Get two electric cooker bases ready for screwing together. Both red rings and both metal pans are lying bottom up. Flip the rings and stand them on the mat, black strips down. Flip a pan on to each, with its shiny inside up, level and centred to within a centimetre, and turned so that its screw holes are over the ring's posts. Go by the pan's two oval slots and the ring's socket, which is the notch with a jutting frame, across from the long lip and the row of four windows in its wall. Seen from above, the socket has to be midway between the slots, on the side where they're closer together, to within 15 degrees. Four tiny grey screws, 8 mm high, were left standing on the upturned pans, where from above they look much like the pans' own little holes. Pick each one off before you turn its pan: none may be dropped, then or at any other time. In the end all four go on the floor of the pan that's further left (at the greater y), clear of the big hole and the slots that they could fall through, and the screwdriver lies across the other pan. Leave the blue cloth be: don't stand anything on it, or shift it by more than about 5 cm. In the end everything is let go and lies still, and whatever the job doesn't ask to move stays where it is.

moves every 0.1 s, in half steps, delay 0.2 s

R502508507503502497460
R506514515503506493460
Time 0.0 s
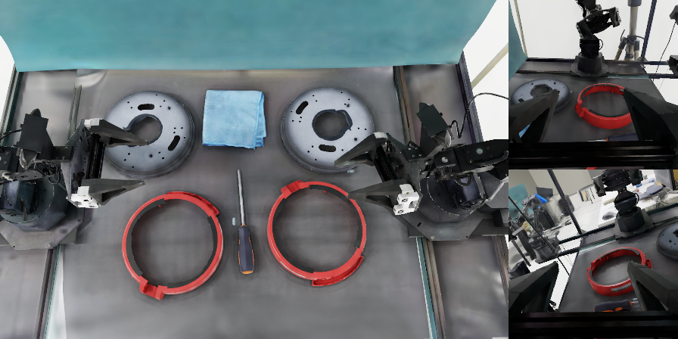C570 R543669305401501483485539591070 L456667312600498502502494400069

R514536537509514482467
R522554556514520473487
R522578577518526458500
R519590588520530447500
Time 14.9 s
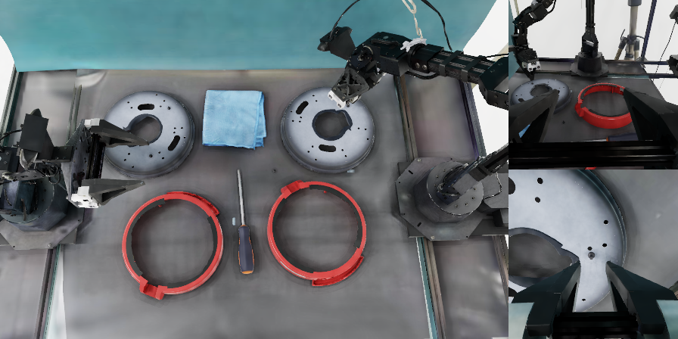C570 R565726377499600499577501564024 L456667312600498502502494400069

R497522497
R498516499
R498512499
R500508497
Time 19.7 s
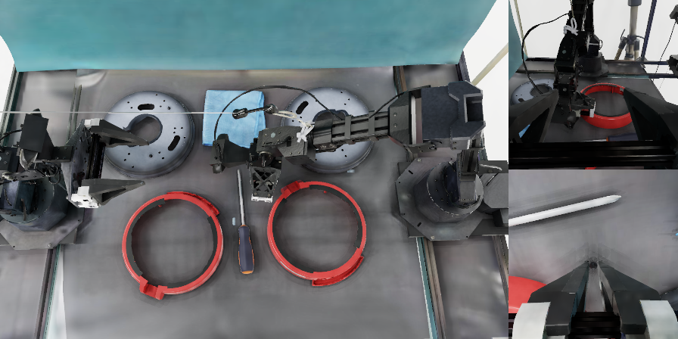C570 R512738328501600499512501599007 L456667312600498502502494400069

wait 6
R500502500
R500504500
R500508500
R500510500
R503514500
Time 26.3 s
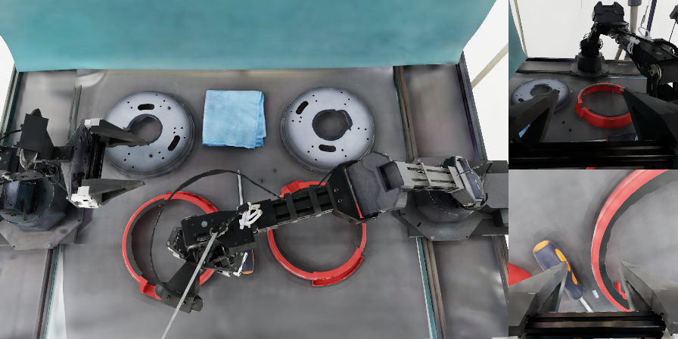C570 R484725280510599496407510535051 L456667312600498502502494400069

R504556511501502493500
R504542511502502494500
R505536509502502494500
R505532509502502494500
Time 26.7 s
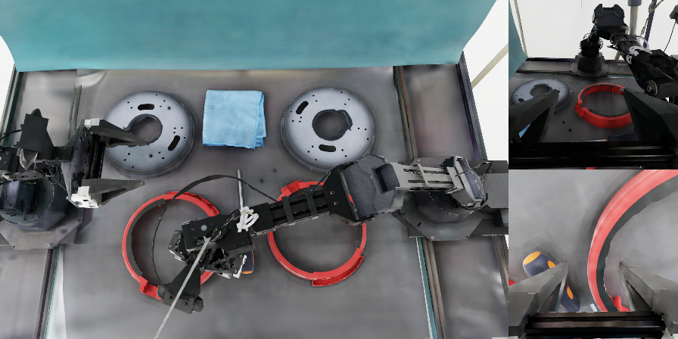C570 R483731279510599496407511535051 L456667312600498502502494400069

R505530509502502494500
R504528511502502494500
R504528511502502494500
R504524508
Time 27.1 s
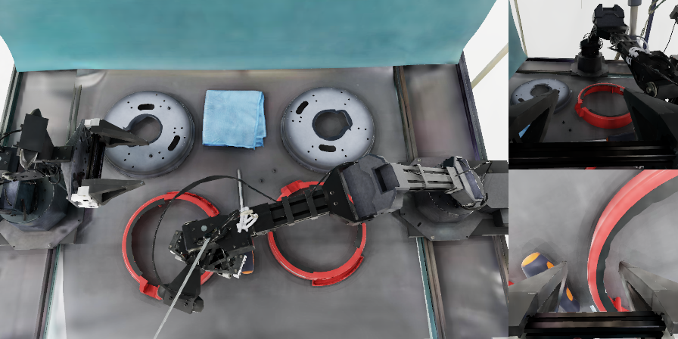C570 R483732279510599496407511535051 L456667312600498502502494400069

R502514507
R501506506
R499504504
hold
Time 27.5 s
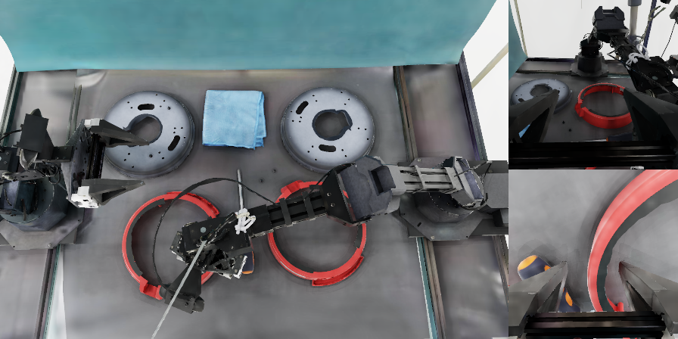C570 R484735280512599496407513535051 L456667312600498502502494400069

hold
hold
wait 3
R498498499499500502460
R498498499499500502460
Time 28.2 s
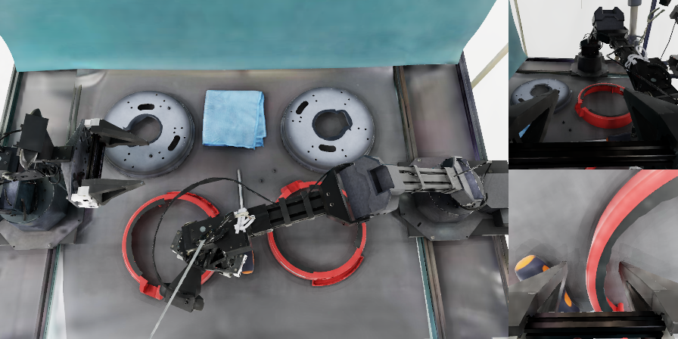C570 R484736280513599497407513536051 L456667312600498502502494400069

R501498498500500500462
R500498500500500500481
R500498500498500499488
R500498500500500500488
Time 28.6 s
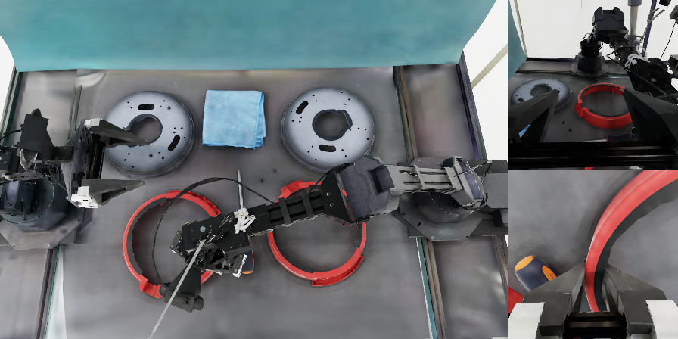C570 R484736280513599496407513536013 L456667312600498502502494400069

R500498500500500500488
hold
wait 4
R498490499 L495496496489500494487
R500482500 L490490490479502488487
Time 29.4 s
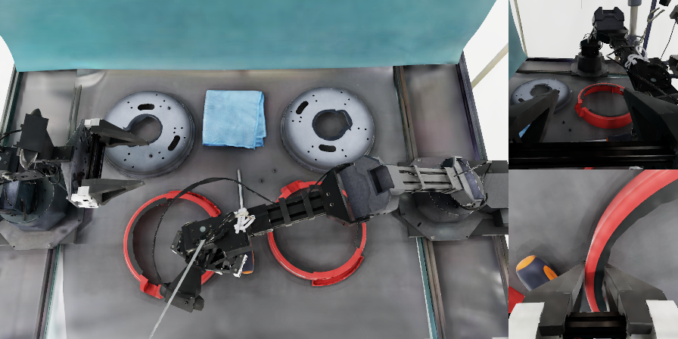C570 R484735280513599496408514536013 L456667312600498502502494400069

R498456499 L478480477455504479492
R500432500 L466472465435506473500
R500406500497508507490 L463470460421506480500
R499424502498508509490 L471486472438506491500
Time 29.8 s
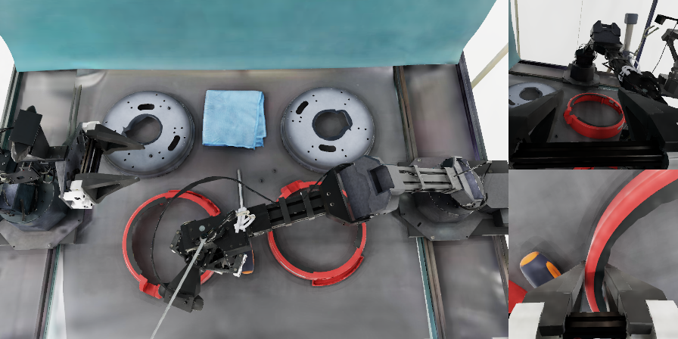C570 R484732280514599497408514535013 L454663310599489503500476403057

R500408503497512513490 L470488471429506499500
R508408506490528525490 L467482474423506512500
R514398511484546539490 L465478461417512523500
R515402517477558551490 L473478470436510525500
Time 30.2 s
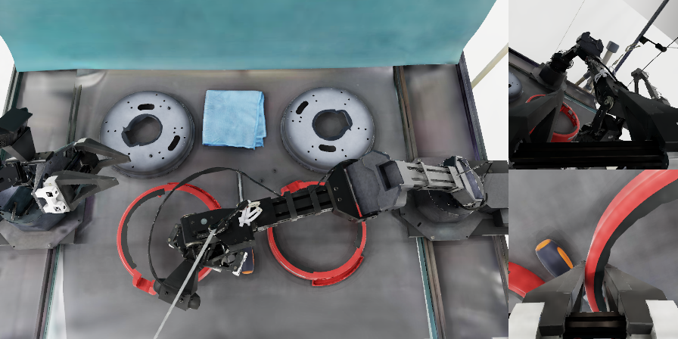C570 R484721280509599495409511541013 L448659305599484506495438422057

R519412518476560555490 L482484481457508522500
R519420518469560557490 L490488490478504511500
R523424513466558558490 L497490495492502504500
R521426515461554558490 L499488494
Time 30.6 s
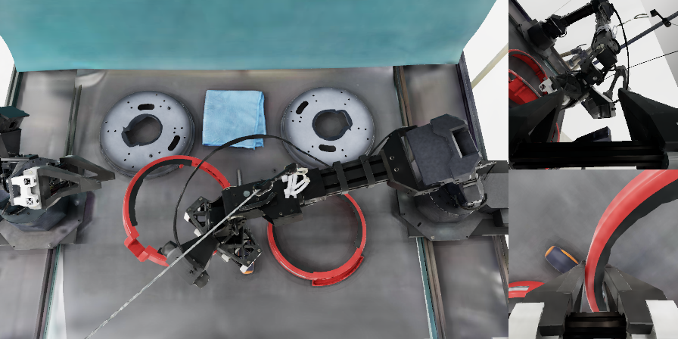C570 R487706283477596484428494569013 L444657301600499504502414450057

R520428516459552557490 L499490494
R519430518456550557490 L513488493
R521432519454546558490 L525490494503504497500
R521432515449540557490 L554494500
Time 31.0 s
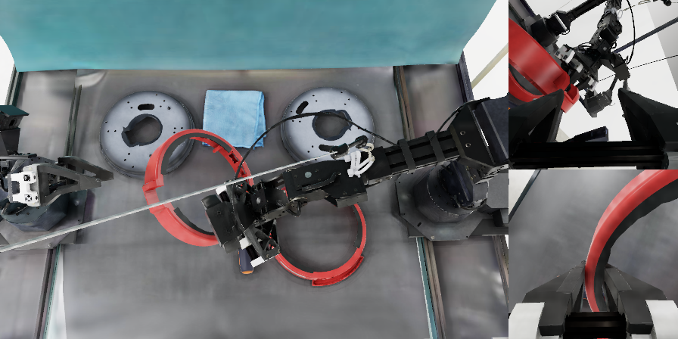C570 R490692285440577477458494591013 L444657301600501504503412452057

R523432516446538557490 L577494500
R523434516444534557490 L594494501
R526436513442530556490 L601496499506502499500
R526436506448520555490 L602496498507502501500
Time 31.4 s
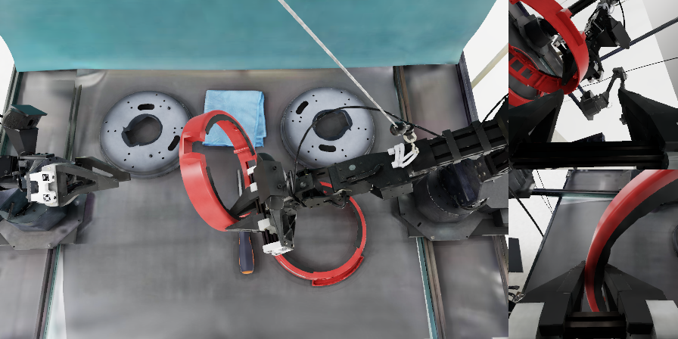C570 R493679288413543478483516597013 L453656301600500504502411454057

R526442503450514555490 L601496499508502499500
R520458504460510543490 L597492501507502498500
R516474503473506530490 L594492504507502498500
R511494496489502514490 L572490504507502498500
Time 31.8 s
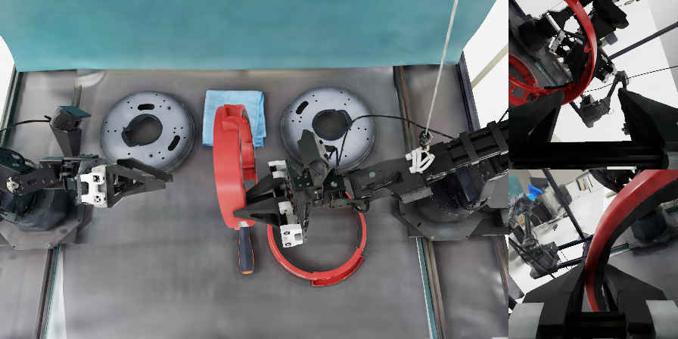C570 R496668291402509482488542590013 L469657300600501504502411454057

R508508491 L552488503505500497500
R505516491 L524486502
R503518493 L510486503
R503518493 L501484506
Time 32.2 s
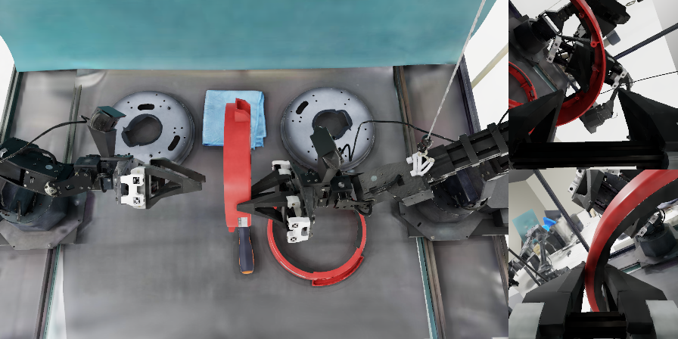C570 R498663292401493486484551584013 L483658300600502502503413451057

R503514493 L499482507
R501514496 L499484504
R500510497 L499484504
R498508499 L498488506
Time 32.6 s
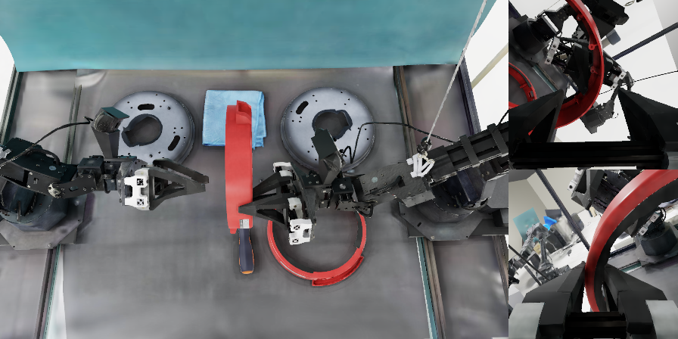C570 R498664291401493485484551584013 L484657300600501502502413451057

R498504499 L498490506
L497492503
L497494500
L498496499
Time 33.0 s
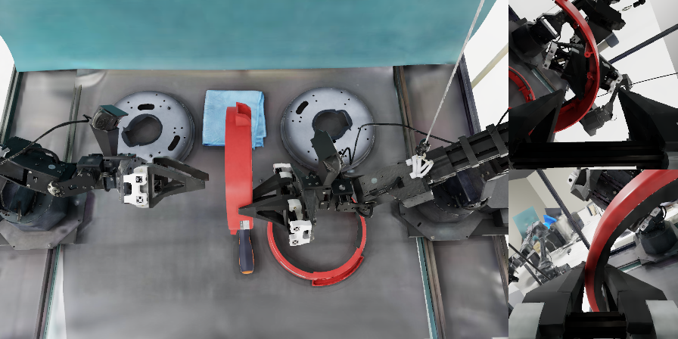C570 R498665291401494485484551585013 L484656301600500503502413451057

hold
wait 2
L508498499
L515498497
L532496495
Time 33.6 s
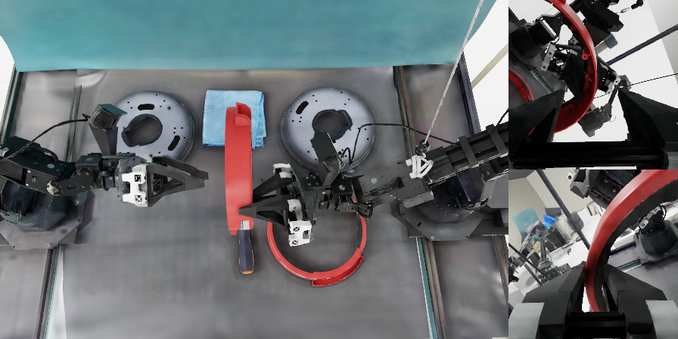C570 R498665291401494485484551585013 L483656301600500503501413451057

L545498495502502501500
L554498500
L556502501
L548504501
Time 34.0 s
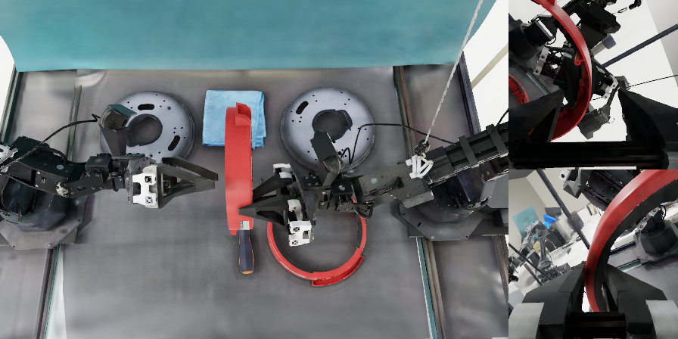C570 R498665291401494485484551585013 L489654300600499502500413451057

L543504501
L532506502
L522504502
L510502500
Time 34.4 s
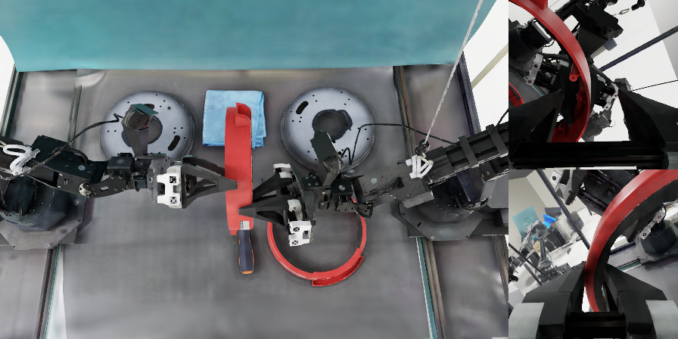C570 R498665291401494485484551585013 L497654300600499502501413450057

L504502501
hold
hold
L502502501499500502460
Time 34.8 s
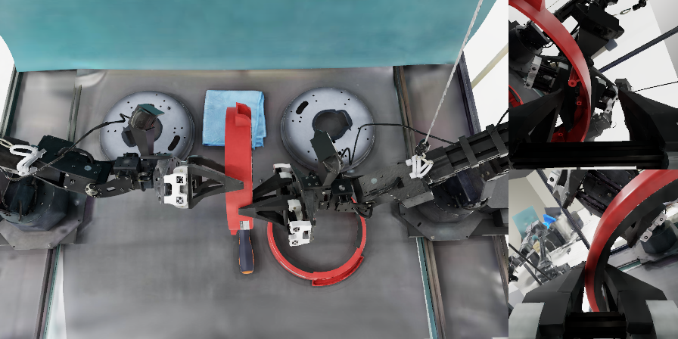C570 R498665291401494485484551585013 L499654300600499502501413450057

L502502501500500500460
L500502500500500500460
L500502500500500500476
L498496499501500498491
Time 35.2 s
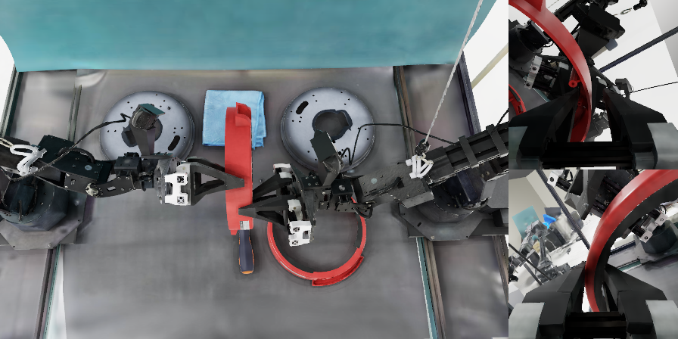C570 R498665291401494485484550585013 L499655300600500502501413450017

R497504503 L498496499501500498492
L498496499500500500492
L497496500
R499502504
hold
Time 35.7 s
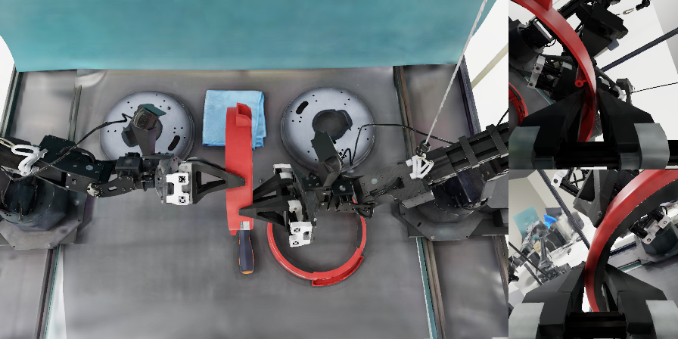C570 R498665290401493485483550585013 L499655300600500502501413451010

L498496499
L498496499
L498496499
hold
